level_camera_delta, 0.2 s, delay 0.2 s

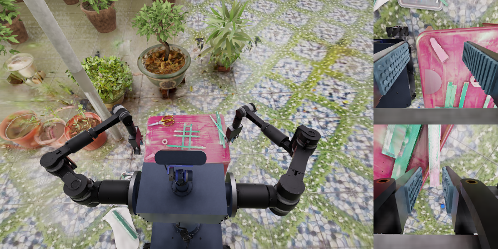R 286 1287 685, 0 100 0, 88 0 48, 25. L -328 1173 578, -1 100 0, 2 0 100, 64. Camera 1317, -2 84 55, 100 2 0

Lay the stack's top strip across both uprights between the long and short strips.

R499512499500500499501 L500500500500500500502
